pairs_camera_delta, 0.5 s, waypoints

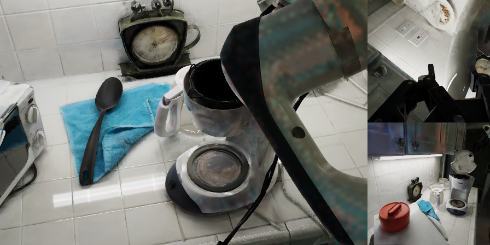R 188 -199 787, 21 -7 97, -72 66 21, 44. Camera 920, 0 -69 -72

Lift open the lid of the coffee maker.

position x=+112 y=-30 z=+36 rotation rx=-6.8 ry=-26.8 rz=+17.1 grip=+1
